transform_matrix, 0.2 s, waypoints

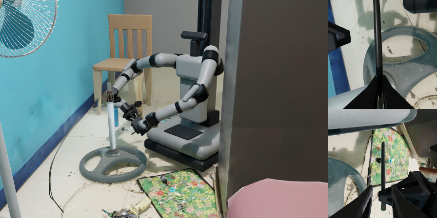R 286 -197 273, -12 80 -59, 18 60 78, 25. L 334 -156 235, -28 -70 -66, -15 71 -69, 6. Camera 1560 1132 1021, -71 -62 -34, -66 75 0
right matrix: -0.976 0.185 -0.115 0.286 0.019 0.599 0.800 -0.197 0.217 0.779 -0.588 0.273; gripper: 0.025
left matrix: -0.947 -0.154 -0.282 0.334 0.092 0.710 -0.698 -0.156 0.308 -0.687 -0.658 0.235; gripper: 0.006

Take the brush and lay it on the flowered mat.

right matrix: -0.975 0.186 -0.124 0.285 0.010 0.590 0.807 -0.197 0.223 0.785 -0.577 0.273
left gripper: 0.000
